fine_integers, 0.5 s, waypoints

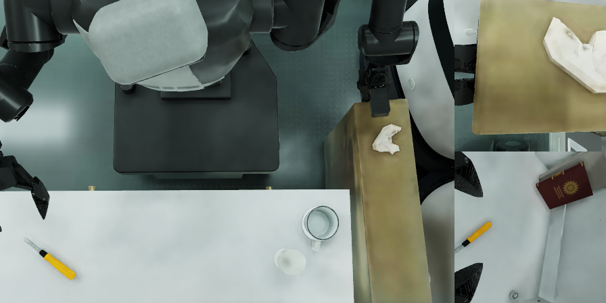R 373 -340 222, 77 22 -60, 27 -96 0, 92. L 14 531 -143, 23 19 -96, 5 -98 -18, 3. Camera 393 103 1426, -15 0 -99, 1 100 0
37316,-34042,22239,-26771,-3681,-13465,9240,1408,53101,-14252,-29344,-446,-3486,320

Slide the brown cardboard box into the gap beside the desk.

37316,-34042,22239,-26771,-3681,-13465,9240,2836,53500,-13790,-29294,-331,-3680,392
